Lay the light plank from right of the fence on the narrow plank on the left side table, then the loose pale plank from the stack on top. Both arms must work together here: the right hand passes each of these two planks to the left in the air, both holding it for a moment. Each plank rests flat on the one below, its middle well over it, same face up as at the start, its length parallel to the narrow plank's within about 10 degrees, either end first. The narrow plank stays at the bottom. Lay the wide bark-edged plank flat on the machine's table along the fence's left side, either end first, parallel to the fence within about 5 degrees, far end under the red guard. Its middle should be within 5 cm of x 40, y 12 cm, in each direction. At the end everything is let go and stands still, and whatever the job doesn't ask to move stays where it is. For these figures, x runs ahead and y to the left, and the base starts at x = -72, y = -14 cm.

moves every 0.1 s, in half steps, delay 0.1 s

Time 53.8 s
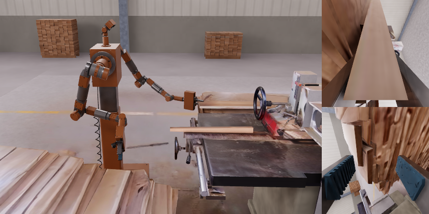C520 R440718628503551414498586551056e364678719 L590703829586499449499400501020e461670896 E500548

hold
R502488494502500500474 L500498500500500502526
R504478488504500500474 L500496500500500504526
R510454472510500500483 L500498500500500502520
R514434456516500500495 L500500500500500500508
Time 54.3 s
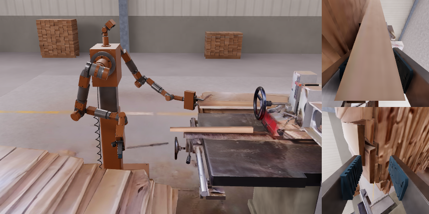C520 R440714626503554416497584554035e367679718 L590703828586500448500400500041e461670896 E500548

R519432436516500498474 L492500502
R523434418514502498475 L484500502e474518504
R521456402514502498485 L460502508e450530515
R523474396512502498500 L442502515
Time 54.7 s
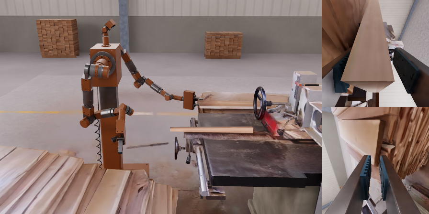C520 R443703614502563423496577563011e383688711 L589703829586500448500400499045e459672897 E500548

R521484390508504498500 L436500511
R515490388508504498500 L434506511
R517494390510504498500 L454492492500500502524
R517494388508504500500e579500399 L474480474500500502524
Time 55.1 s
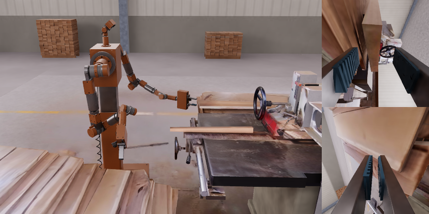C520 R448700589502571430498570571007e404696684 L574703830586501448500400499049e444679900 E500548

R513498388508504500500e575492411 L485466454498500500515
R515502390510504498500 L489460442
R513504392510502500500 L505466456
R513506392510502500500e569472419 L518474472
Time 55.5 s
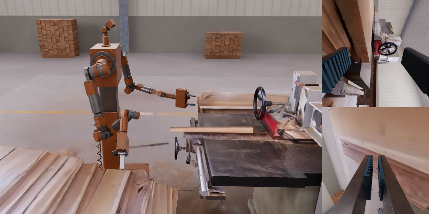C520 R452701566500576435499565576007e419694663 L572696821586500449500400500069e437686892 E500548

R513510392510502500500e579466429 L532488486
R515514394512502500500 L542494494
R513516396512502500500 L544500499
R511518396512500500500e561448425 L544498499
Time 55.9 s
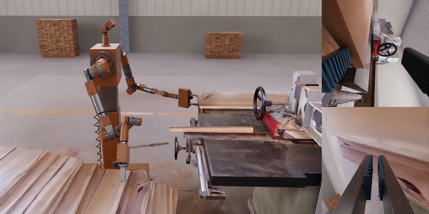C520 R455704543499582442500558582007e432687645 L579694818586500449500400500069e443685887 E500548

R509520394512500500500e569438429 L544496497
R511518396512502498500 L544496497
R513518404510500498500 L544498499
R507516410510500500500e535426426 L544498499
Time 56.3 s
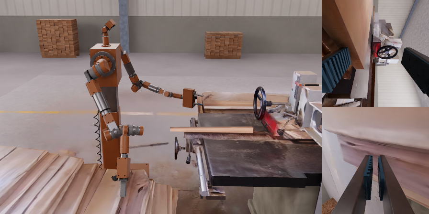C520 R458708523499586449499551586007e442676630 L587694817586500449501400500069e453679888 E500548

R505512438508500500500e543436451 L542496497
R510504464 L542498497
R504502484 L520496498
Re520488500 L498494498
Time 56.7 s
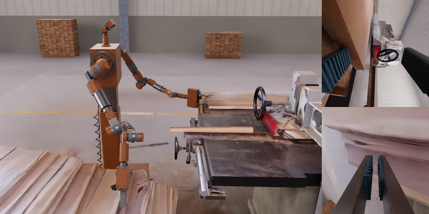C520 R459710509500588453499547588007e447664618 L597694818586500449500400500069e463672888 E500548

Re524488504 L464488502
L438482501
L414476497
L400476495
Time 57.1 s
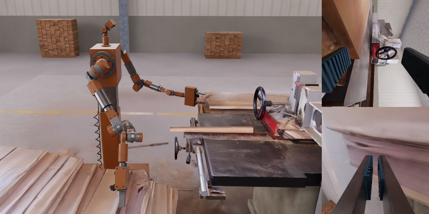C520 R459710508500588453500547588007e450662618 L588690817586500448500400499069e453679887 E500548

L402478475498502502487
Re516490502 L403486453498506502487
Re518490502 L411488443496506502493
L417490433496506502500
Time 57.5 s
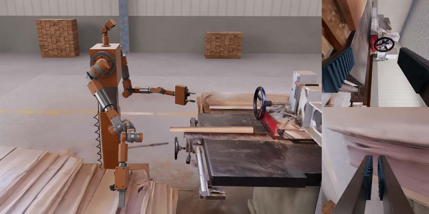C520 R458710508499588453500547588007e451662618 L570686811584500447500400499058e433692877 E500548

L419492431498506502500
L419492429498506502500
L421488431498506500500
L419490429498508500500
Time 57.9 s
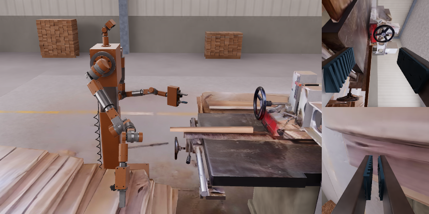C520 R459710508500588453500547588007e451661618 L550684795582500443500400500057e415697862 E500548

L419490429500508502500
L421490431500506502500
L419490429498506502500
L419490431498506502500
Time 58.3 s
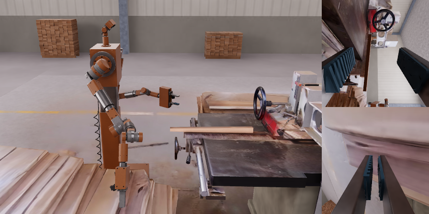C520 R459710508500588453500547588007e452661618 L533681779579501438500400499056e401698849 E500548

L425492437498506502500
L431494441498506502500
L452496459
L470498476
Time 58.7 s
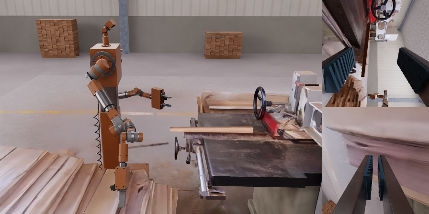C520 R459710508500588453500547588007e452661618 L517680765576501435501400500056e389695840 E500548

L486500492
L496500500
hold
hold
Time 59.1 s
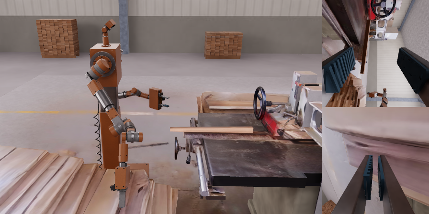C520 R459710508500588453500547588007e452661618 L515679763576501434501400500056e386694837 E500548

hold
B500495500
B500490500
B500485500
B500482500
B501481500
B501481500
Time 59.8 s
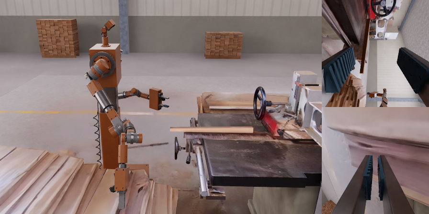C520 R458710504500588453500547588007e451661615 L515679760576501435501400500056e385694834 E500548

B501481500
B501480500
B501480500
B501480500
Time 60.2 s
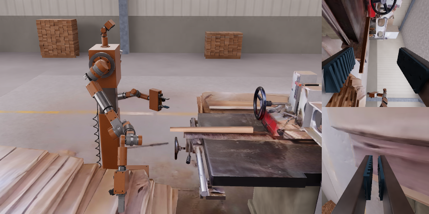C520 R458710499500588453500547588007e452661610 L515679755576501435501400500056e385694829 E500548

B501480500
B501481500
B501481500
B501481500
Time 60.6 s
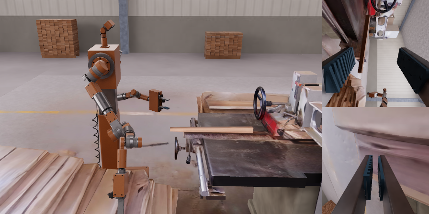C520 R459710494500588453500547588007e452661605 L515679750576501435501400500056e386694824 E500548

B500481500
B500481500
B500481500
B501480500
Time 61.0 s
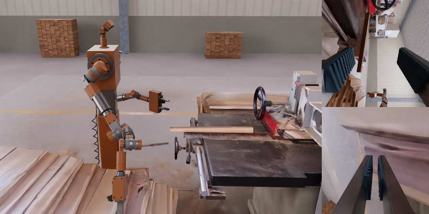C520 R458710489500588453500547588007e452661600 L515679745576501435501400500056e385694819 E500548

B501480500
B501480500
B501480500
B501481500
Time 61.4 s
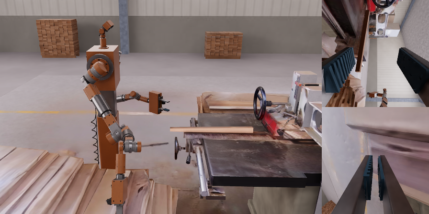C520 R458710484500588453500547588007e452661595 L515679740576501435501400500056e386694814 E500548

B501481500
B501481500
B501481500
B501481500
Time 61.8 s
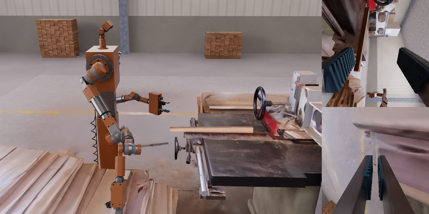C520 R459710479500588453500547588007e452661590 L515679735576501435501400500056e386694809 E500548

B501480500
B501480500
B501480500
B501481500
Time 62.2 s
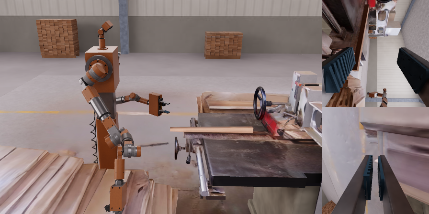C520 R459710474500588453500547588007e452661585 L515679729576501435501400500056e386694804 E500548

B501481500
B501481500
B501486500
B500490500
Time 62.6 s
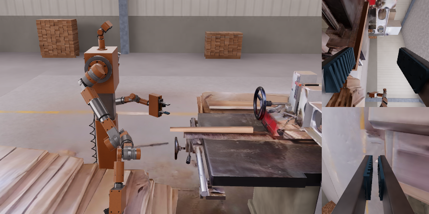C520 R459710469500588453500547588007e452661580 L515679725576501435501400500056e386694799 E500548

B500495500
hold
hold
hold
